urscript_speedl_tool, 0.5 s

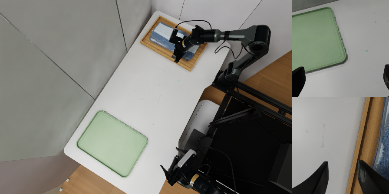R 168 918 524, -31 94 13, 35 -1 94, 36. L 110 832 -59, -59 62 52, 70 7 71, 100. Camera 1088, 0 96 27, 100 0 0

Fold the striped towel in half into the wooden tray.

speedl(in_tool([-0.001, 0.000, -0.001, 0.00, 0.00, 0.00]), a=5) # right
rq_move(158) # right
speedl(in_tool([0.000, 0.000, 0.000, 0.00, 0.00, 0.00]), a=5) # left
rq_move(0) # left
